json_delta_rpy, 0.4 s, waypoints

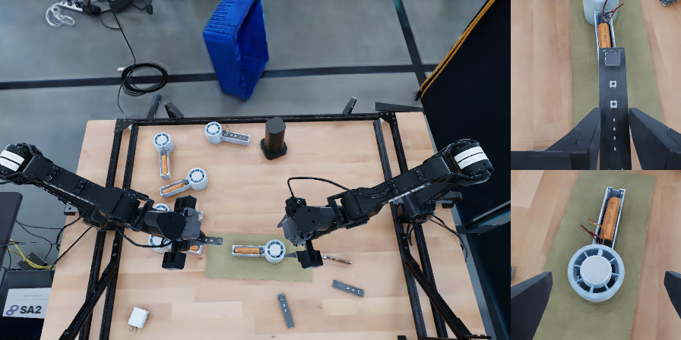R -92 -68 112, -12 64 -76, 98 18 0, 79. L -87 163 132, -7 -61 -79, -99 12 0, 19. Camera -307 14 1035, 42 -1 -91, -2 -100 0

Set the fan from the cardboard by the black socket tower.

{"right": {"position": {"x": -19.2, "y": 31.5, "z": -13.3}, "rotation": {"roll": -6.3, "pitch": -1.4, "yaw": -13.1}, "grip": 1.00}, "left": {"position": {"x": -9.0, "y": 14.1, "z": -6.2}, "rotation": {"roll": 2.8, "pitch": -1.2, "yaw": 3.9}, "grip": 0.08}}
